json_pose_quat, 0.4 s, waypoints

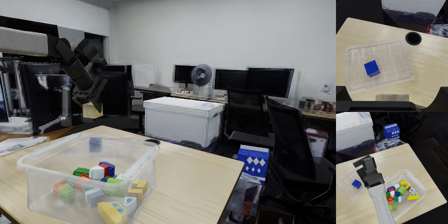R 489 55 230, 65 24 -72, 35 -94 0, 46. Camera 75 -589 401, 79 57 -23, 60 -80 3
{"arm": {"position": [0.489, 0.055, 0.230], "rotation": [0.066, -0.912, -0.165, -0.369], "gripper": 0.046}}

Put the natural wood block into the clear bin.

{"arm": {"position": [0.442, -0.075, 0.214], "rotation": [0.001, -0.924, -0.002, -0.381], "gripper": 0.001}}
